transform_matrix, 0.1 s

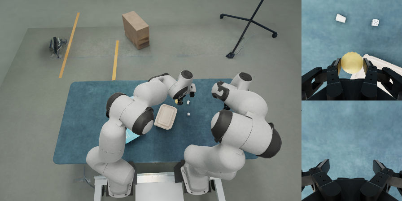R 402 -479 167, 1 -2 -100, -99 13 -1, 85. L 465 -176 122, 2 0 -100, -100 0 -2, 44. Camera -111 46 1215, 47 -1 -88, -3 -100 0
right matrix: -0.133 -0.991 0.007 0.402 -0.991 0.133 -0.017 -0.479 0.016 -0.009 -1.000 0.167; gripper: 0.085
left matrix: 0.004 -1.000 0.020 0.465 -1.000 -0.004 0.004 -0.176 -0.004 -0.020 -1.000 0.122; gripper: 0.044

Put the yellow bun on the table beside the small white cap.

right matrix: -0.115 -0.993 -0.010 0.407 -0.993 0.115 -0.007 -0.482 0.008 0.009 -1.000 0.162
left matrix: 0.007 -1.000 -0.004 0.470 -1.000 -0.007 0.007 -0.215 -0.007 0.004 -1.000 0.089; gripper: 0.004
